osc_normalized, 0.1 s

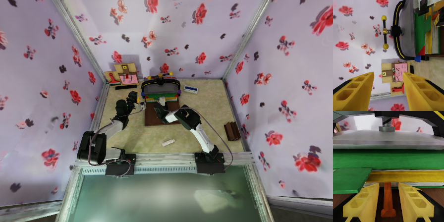R 467 24 36, 95 -1 -31, 1 -100 6, 37. L 392 192 226, 92 -36 -12, -12 4 -99, 55. Camera -167 -2 963, 50 -1 -86, -2 -100 0

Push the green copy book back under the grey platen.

[-0.065, -0.018, 0.027, 0.021, -0.020, -0.011, 0.18, 0.000, 0.000, 0.000, 0.000, 0.000, 0.000, -0.21]
